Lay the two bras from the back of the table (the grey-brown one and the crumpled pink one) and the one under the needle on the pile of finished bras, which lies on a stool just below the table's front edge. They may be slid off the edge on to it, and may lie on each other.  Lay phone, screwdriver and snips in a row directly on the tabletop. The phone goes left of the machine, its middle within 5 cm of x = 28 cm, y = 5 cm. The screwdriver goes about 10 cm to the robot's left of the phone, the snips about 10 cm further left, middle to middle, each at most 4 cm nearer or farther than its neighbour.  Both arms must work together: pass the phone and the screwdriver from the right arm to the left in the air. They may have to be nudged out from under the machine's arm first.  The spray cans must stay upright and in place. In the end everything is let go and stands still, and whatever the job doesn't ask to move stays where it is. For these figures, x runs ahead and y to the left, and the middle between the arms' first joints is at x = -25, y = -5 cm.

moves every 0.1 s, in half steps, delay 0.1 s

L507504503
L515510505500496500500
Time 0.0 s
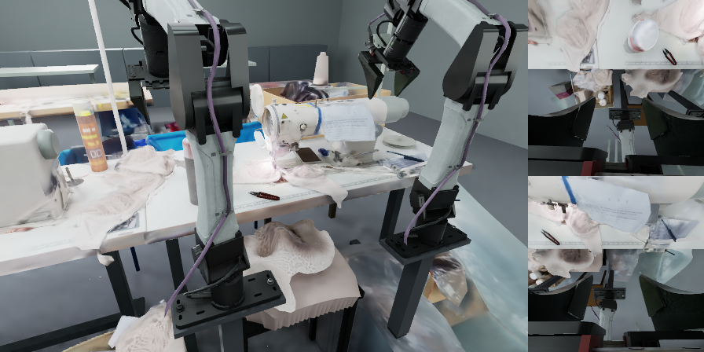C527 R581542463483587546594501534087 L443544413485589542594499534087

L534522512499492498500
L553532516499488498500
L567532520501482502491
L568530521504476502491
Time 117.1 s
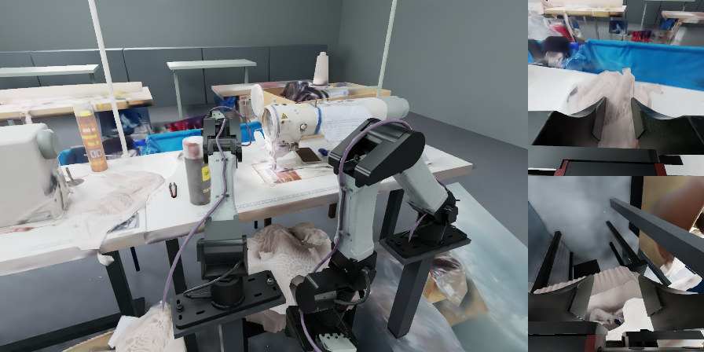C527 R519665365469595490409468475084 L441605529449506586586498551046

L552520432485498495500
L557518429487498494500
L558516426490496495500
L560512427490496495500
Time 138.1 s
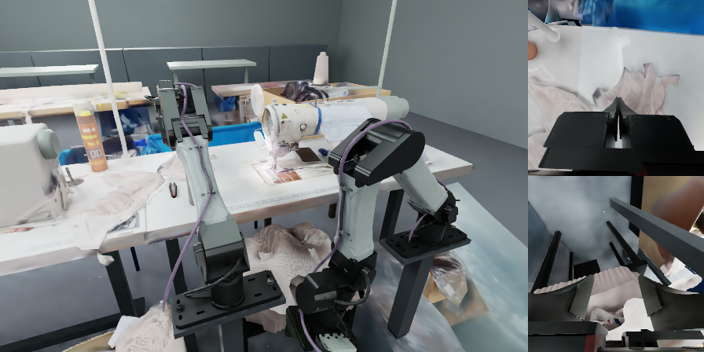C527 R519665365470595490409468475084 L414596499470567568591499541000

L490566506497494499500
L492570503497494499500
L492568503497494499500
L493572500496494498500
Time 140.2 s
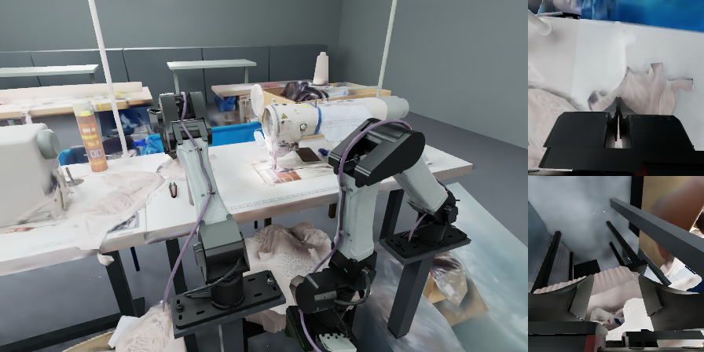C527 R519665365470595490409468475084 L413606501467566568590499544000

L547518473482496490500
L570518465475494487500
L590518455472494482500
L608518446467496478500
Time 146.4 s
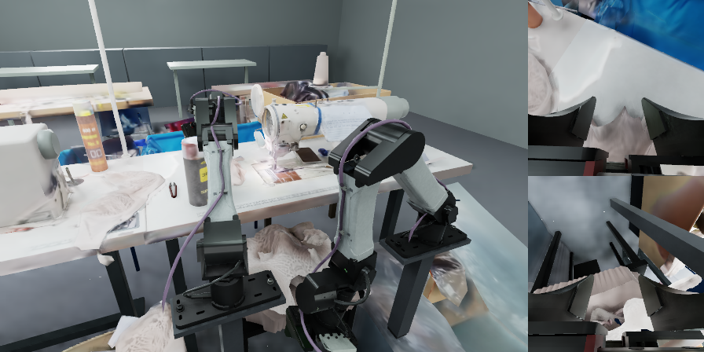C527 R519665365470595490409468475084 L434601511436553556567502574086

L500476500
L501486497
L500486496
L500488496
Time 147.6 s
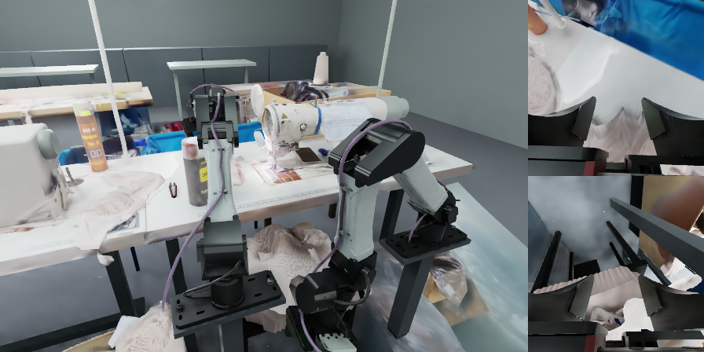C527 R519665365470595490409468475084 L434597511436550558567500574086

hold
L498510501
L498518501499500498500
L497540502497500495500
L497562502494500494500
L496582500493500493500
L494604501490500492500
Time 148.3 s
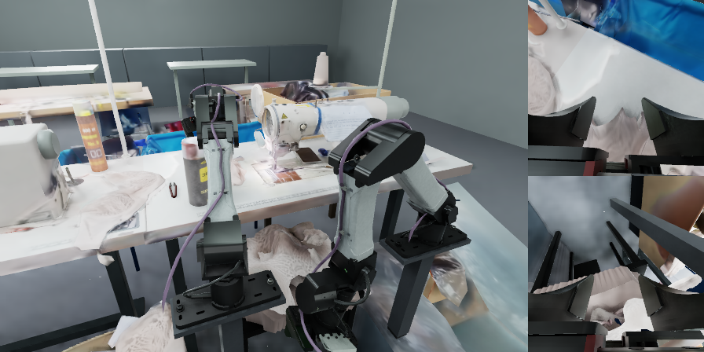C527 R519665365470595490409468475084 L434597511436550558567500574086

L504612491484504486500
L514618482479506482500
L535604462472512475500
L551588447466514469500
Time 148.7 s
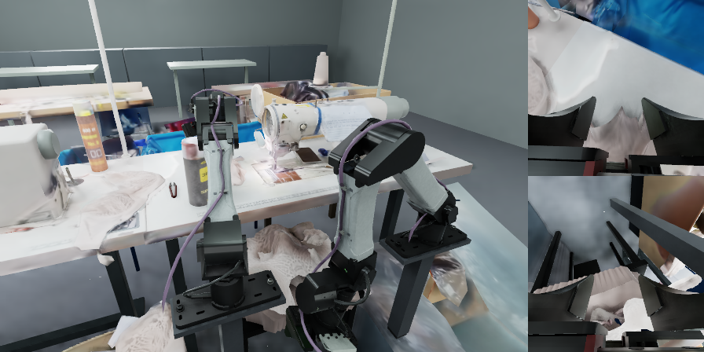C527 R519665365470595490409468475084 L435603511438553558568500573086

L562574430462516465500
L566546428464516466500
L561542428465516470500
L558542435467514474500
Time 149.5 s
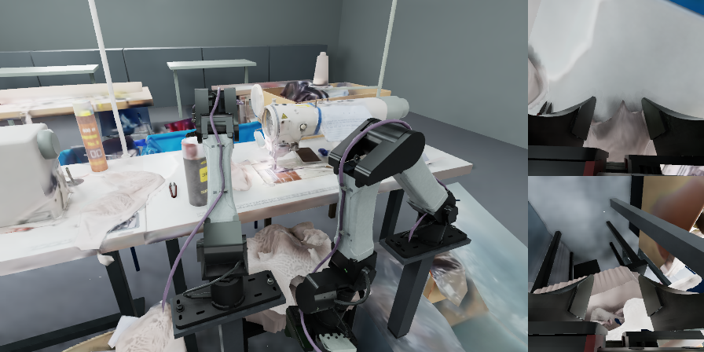C527 R519665365470595490409468475084 L444609500453571552574500567086

L551536456477512482500
L551536456477512482500
L553534457477512482500
L555536456477512482500
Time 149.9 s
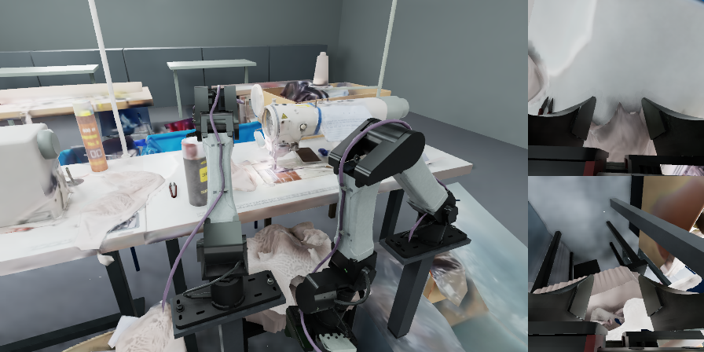C527 R519665365470595490409468475084 L445609498455574550575500566086

L557536455477512482500
L553536460477512482500
L550536464479510482500
L548534468480510484500
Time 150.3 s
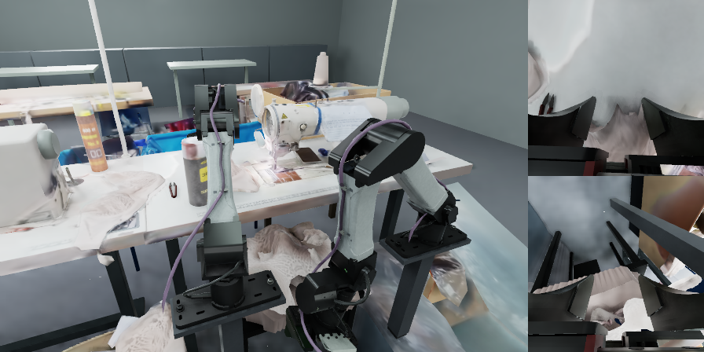C527 R519665365470595490409468475084 L446609496456575549575501566086

L546534469480510484500
L548534468480510484500
L546534469480510484500
L546532471483510485500
L542532473483510485500
L540530477484510486500
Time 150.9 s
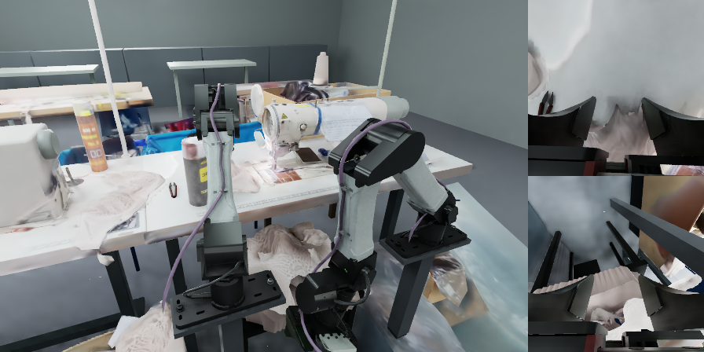C527 R519665365470595490409468475084 L447609495458577548575500566086

L537530479485510488500
L535528480486508490500
L533528482486508490500
L521524485490506495500
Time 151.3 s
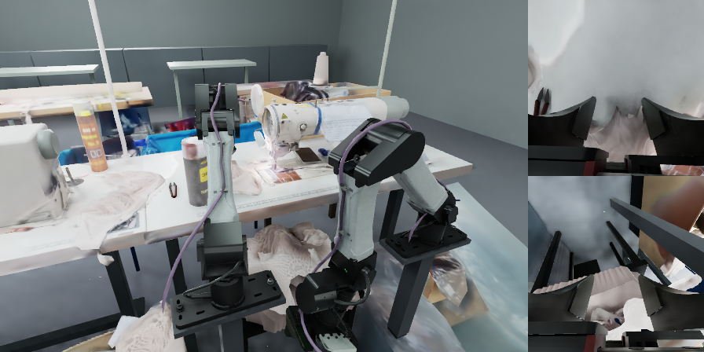C527 R519665365470595490409468475084 L452611494464581547578499563086

L482512495
L455504500503490508500
L448500504504488510500
L458498505505490508500
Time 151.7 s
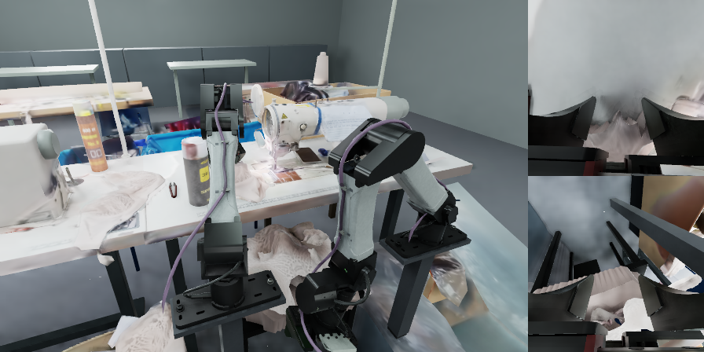C527 R519665365470595490409468475084 L459613492470584545581498558086

L472498508504494507500
L489498512504498507500
L497498514505500504500
L500498512
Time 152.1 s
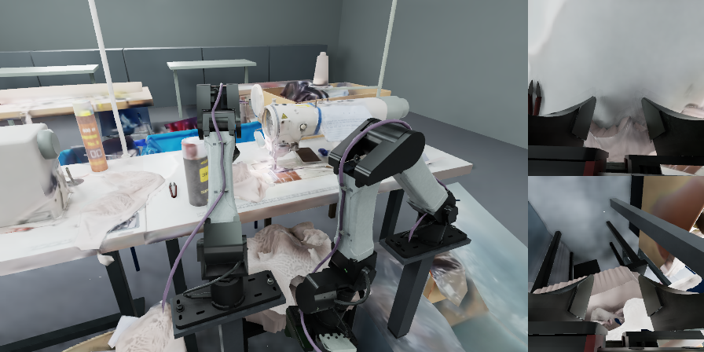C527 R519665365470595490409468475084 L453613491466584543579500562086

L499500510
L500502507
L502504503
L501504502
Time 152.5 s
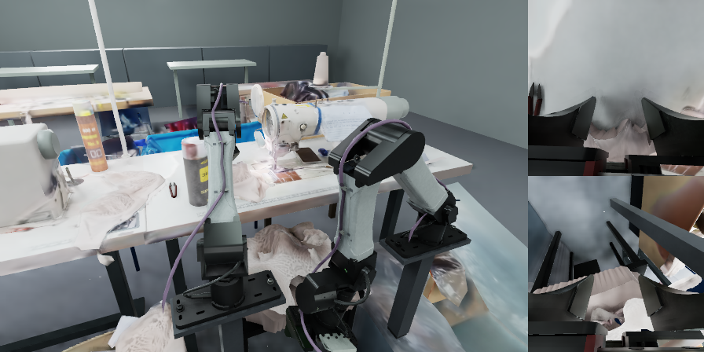C527 R519665365470595490409468475084 L453612492465582545578500562086

hold
hold
hold
hold
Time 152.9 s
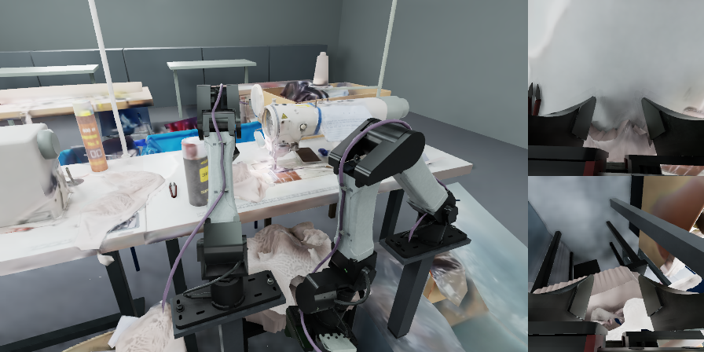C527 R519665365470595490409468475084 L453613492465582544578500562086

hold
L503498498500498500500
L506498494
L511498484499494498500
L516498473497492499500
L531498459496490498500
L543486452499488498500
L562486437497488495500
L573486428494490494500
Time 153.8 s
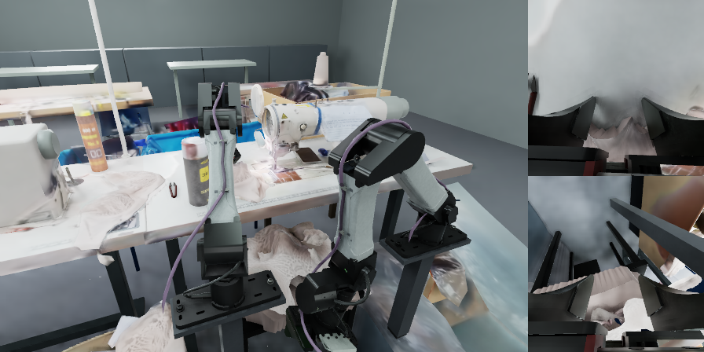C527 R519665365470595490409468475084 L454615489463583543576500565086

L577486423494492494500
L576486422495494496500
L570486416495498496500
L568486413497502495500
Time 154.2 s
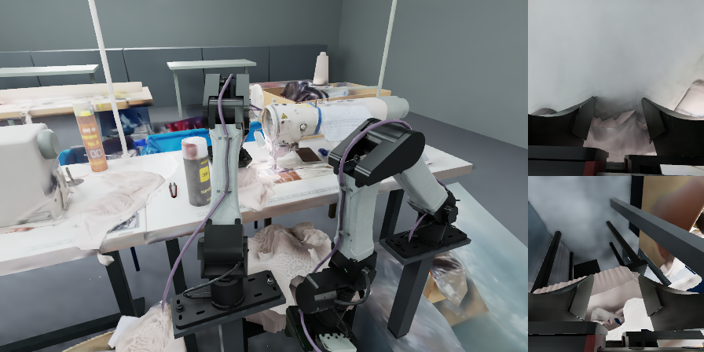C527 R519665365470595490409468475084 L466615479463584540574501567086

L546484434
L543484433499506498500
L545484429501510497500
L540484432499508498500
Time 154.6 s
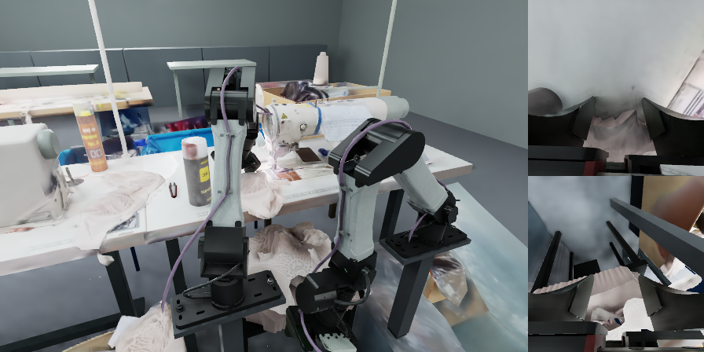C527 R519665365470595490409468475084 L473615470465585540576501565086

L546484426499512498500
L546484426501514497500
L536484433501512497500
L541484430501512497500
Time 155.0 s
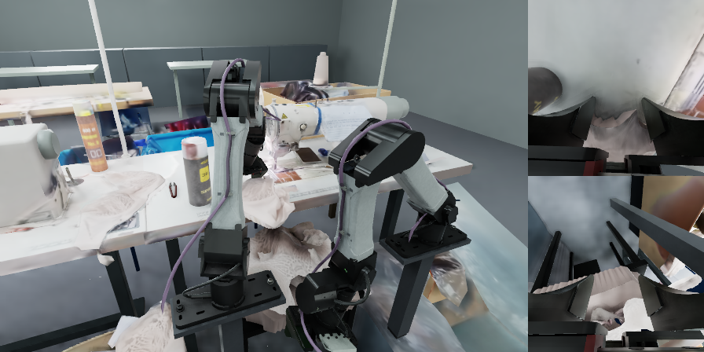C527 R519665365470595490409468475084 L478615460467585542579501561086

L543484429502514499500
L537482434502512499500
L538484429502512499500
L536484426503510498500
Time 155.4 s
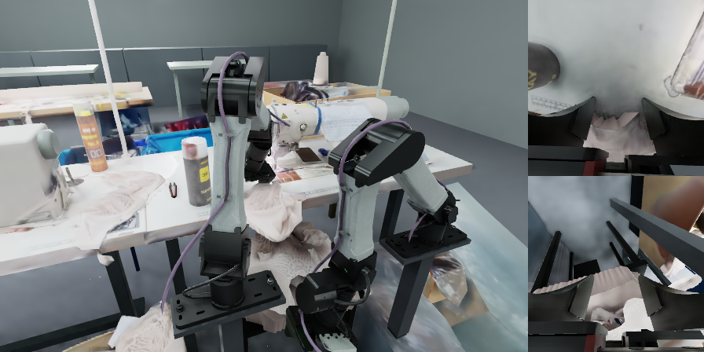C527 R519665365470595490409468475084 L484615451470585543583501556086

L528482435503508498500
L530482431502508499500
L531484429504506500500
L527484431504504500500
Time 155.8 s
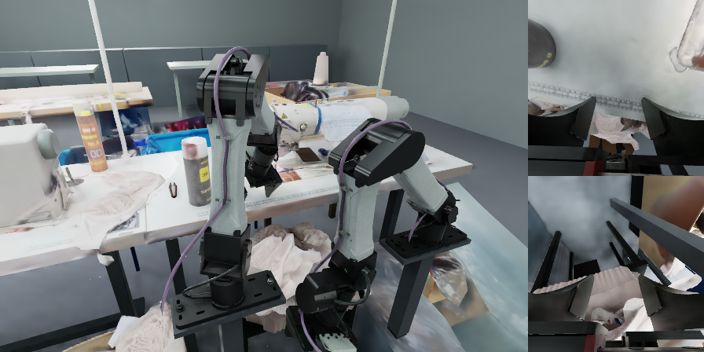C527 R519665365470595490409468475084 L489615441472585545586502551086

L522484441
L509476469506498499500
L500474477
L497456483503498498500
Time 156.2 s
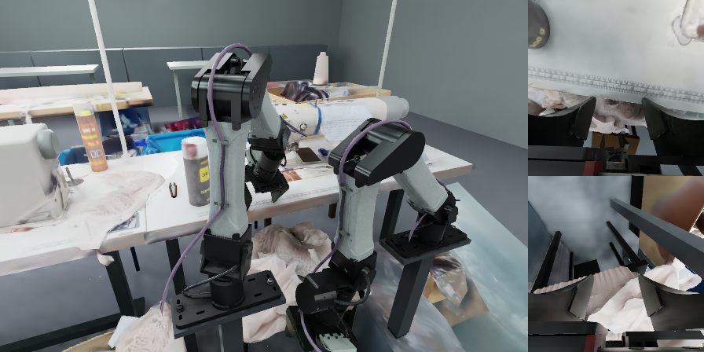C527 R519665364470595490409468475084 L492615435474585546588501547086

L496444482499498498500
L494424480496500498500
L492406484495500496500
L485402476491504494500
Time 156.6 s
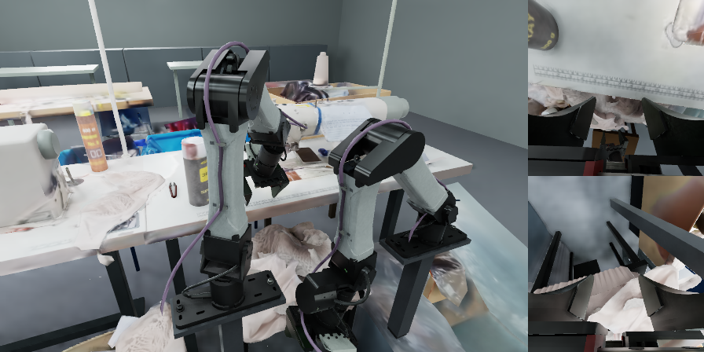C527 R519665364470595490409468475084 L492610435474585546588501547086

L477408463483510492500
L475432452480512491500
L483452450480512494500
L495470454484510493500
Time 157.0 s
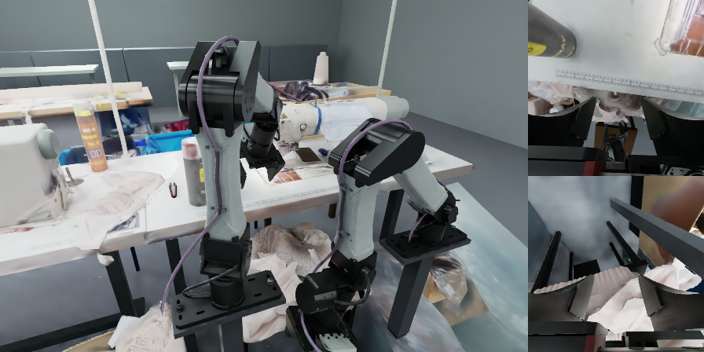C527 R519665364470595490409468475084 L489597435477586545589500546086

L503476463490508495500
L504476472494506494500
L502476477497504495500
L502474480
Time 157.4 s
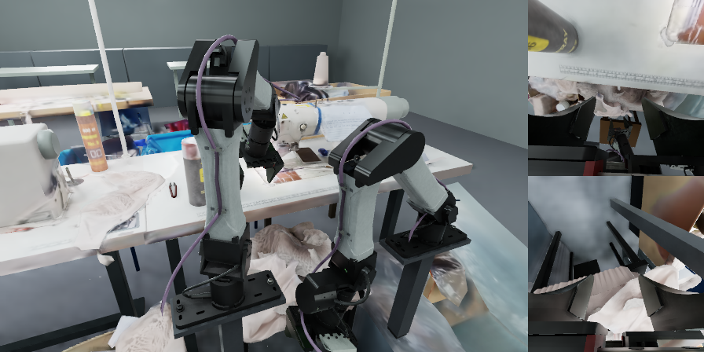C527 R519665364470595490409468475084 L488597433478589541590502544086

L501474483
L501476487
L501486490
L500496493
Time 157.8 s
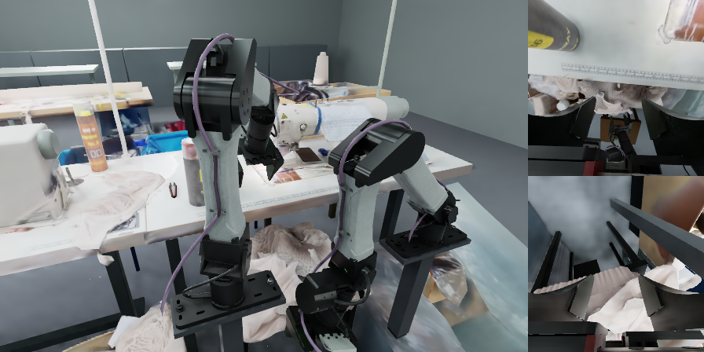C527 R519665364470595490409468475084 L489593431481589542590500543086

L500502496
hold
hold
hold
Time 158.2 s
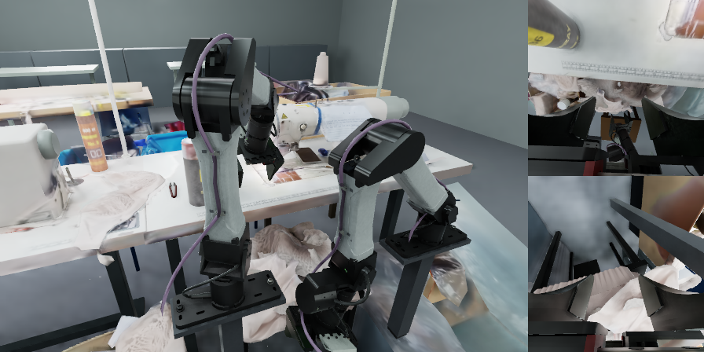C527 R519665364470595490409468475084 L489593430481589540591500542086

hold
R496502500497504507460
R493502500497506514460
R486504500494512528460
R480506498491518539460
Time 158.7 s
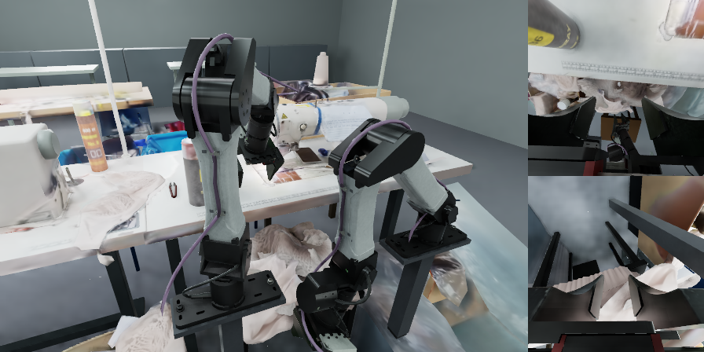C527 R519665364468594489409467475046 L489593430481589540591500542086

R471504495488524548461
R456494490486526556481
R433486483483528560500
R417478481483528560500
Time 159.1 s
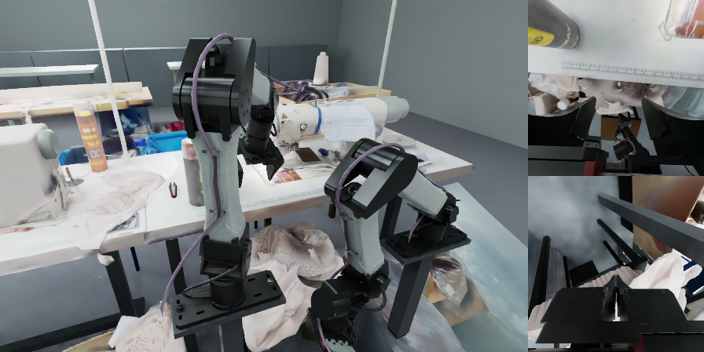C527 R520670365456589491413455481000 L489593430481589540591500542086

R401474477485526555500
R388470471486524549500
R387472470487522543500
R395478476491520539500
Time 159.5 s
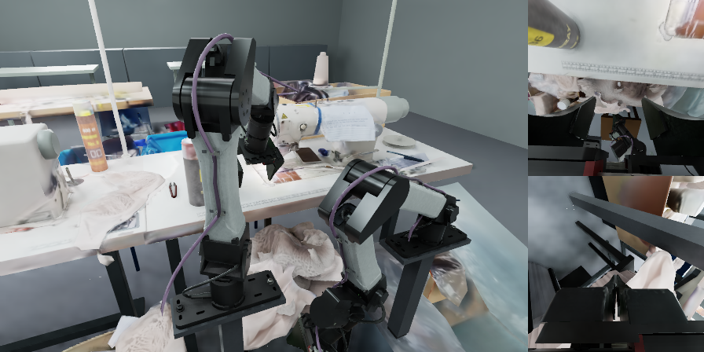C527 R510670363437578492423437491000 L489593430481589540591500542086

R414484495493520530500
R430488509496518524500
R453484530496514519500
R468482546498512515500
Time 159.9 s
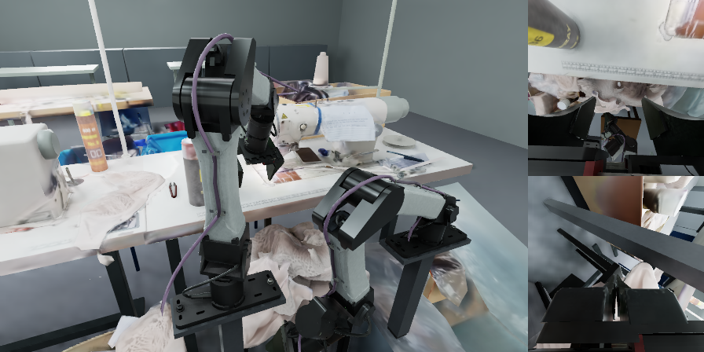C527 R496669358427568494432427497000 L489593430481589540591500542086

R480478555499508513500
R490474551499504510500
R492470543497500511500
R484460534496498512500
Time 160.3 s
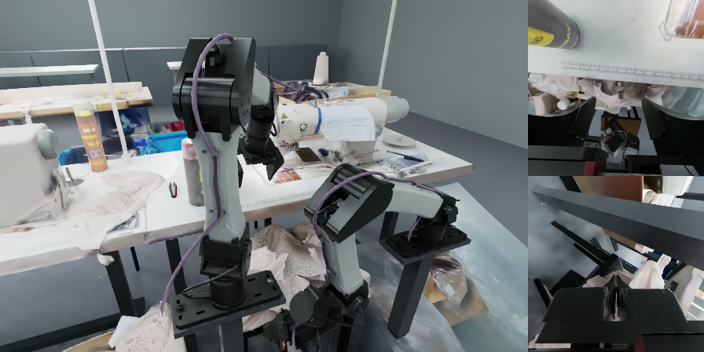C527 R496669368426568500432426500000 L489593430481589540591500542086

R476452527492496514500
R471444525492496517500
R466436521490496518500
R462432522491496520500
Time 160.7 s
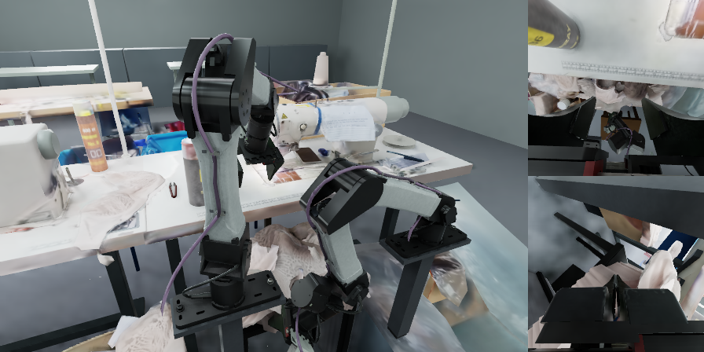C527 R499669374429570499430429500000 L489593430481589540591500542086

R461432529494498520500
R462434533497500521500
R470442516497500521500
R478450499498502520500
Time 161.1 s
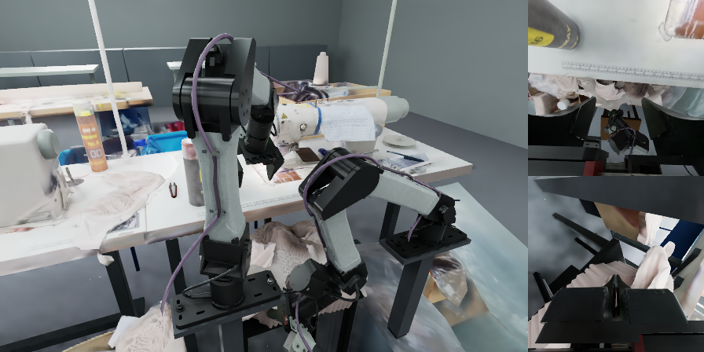C527 R498665378428570497430428500000 L489593430481589541591500542086

R486454485498502520500
R492454479497502518500
R493456478496502519500
R489456479494504520500
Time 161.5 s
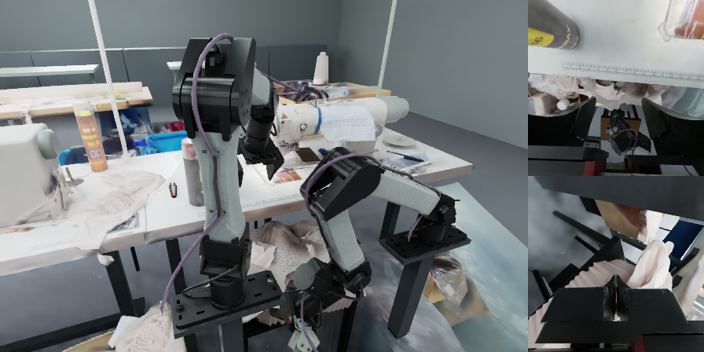C527 R500665378428570497430428499000 L489593430481589541591500542086

R480454484494506520500
R480456484494506520500
R483458485493506519500
R485458483493506519500
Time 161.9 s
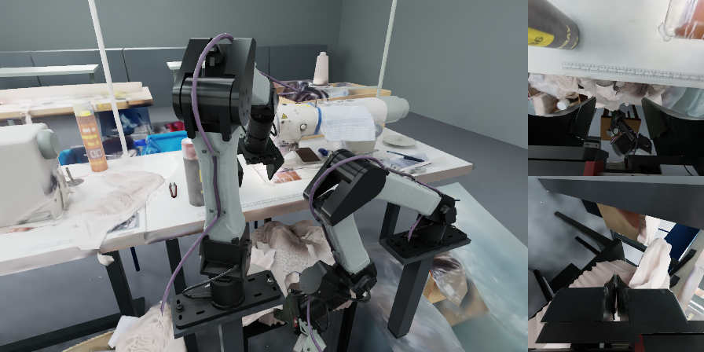C527 R503664376428569497431428497000 L489593430481589541591500542086

R485460483493506519500
R482460486493506519500
R478460490493508519500
R475460494493508519500
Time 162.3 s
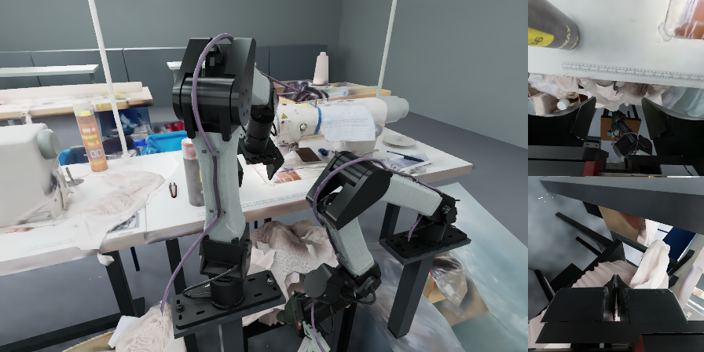C527 R504664374428569497431428497000 L489593430481589541591500542086

R475462494492506517500
R474462493492506517500
R474462493492506517500
R476466492493504516500
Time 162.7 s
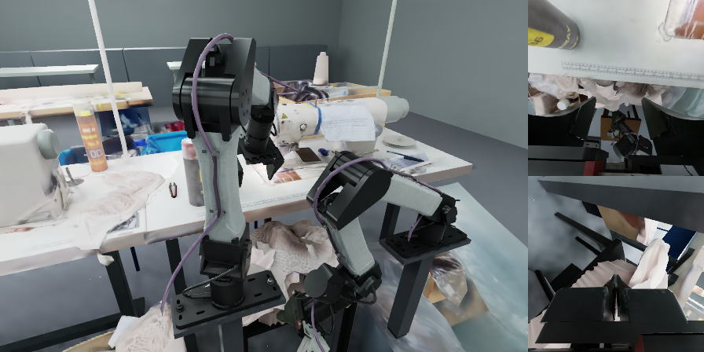C527 R504663374427568498432427498000 L489593430481589541591500542086

R481474493494502513500
R491486496497500507500
R497496499
hold
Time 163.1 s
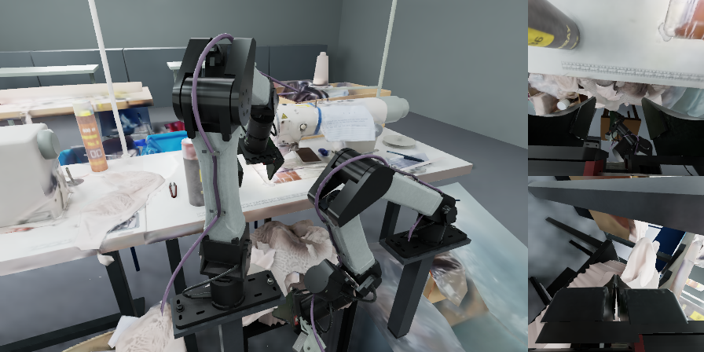C527 R501659373423563497437423501000 L489593430481589541591500542086

hold
hold
R508498497500500496500
R515494493499502494500
R535488488497504488500
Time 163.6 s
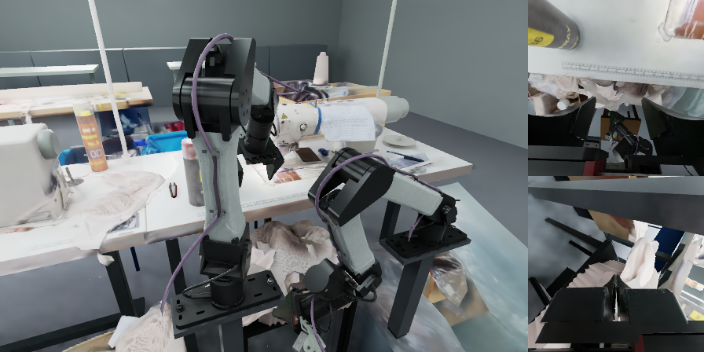C527 R501659373422563497437422502000 L489593430481589541591500542086

R551488484496506479500
R571478508494512471500
R579472536491520468500
R590462564489526464500
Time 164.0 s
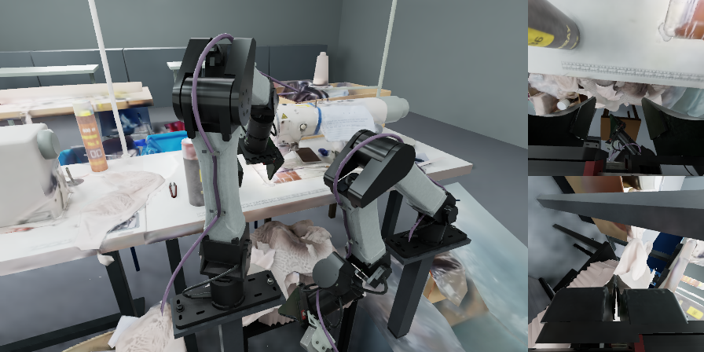C527 R505650370424565494435424507000 L489593430481589541591500542086

R598460573488528462500
R599460579487530461500
R601464574484530460500
R600474572481534462500
